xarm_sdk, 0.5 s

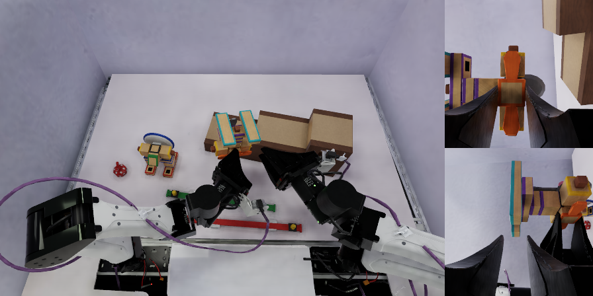R 201 -62 280, 87 49 4, -1 11 -99, 27. L 235 11 199, 80 -60 -9, -1 13 -99, 31. Camera -110 32 836, 51 2 -86, 1 -100 -2
right.set_servo_cartesian([200.9, -62.3, 279.7, -87.5, 6.0, -60.5])
right.set_gripper_position(281)
left.set_servo_cartesian([234.6, 10.8, 199.5, -95.0, 5.8, -127.6])
left.set_gripper_position(318)

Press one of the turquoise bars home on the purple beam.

right.set_servo_cartesian([200.9, -62.3, 279.6, -87.5, 6.0, -60.5])
right.set_gripper_position(297)
left.set_servo_cartesian([234.5, 10.6, 197.5, -95.1, 5.9, -127.6])
left.set_gripper_position(0)
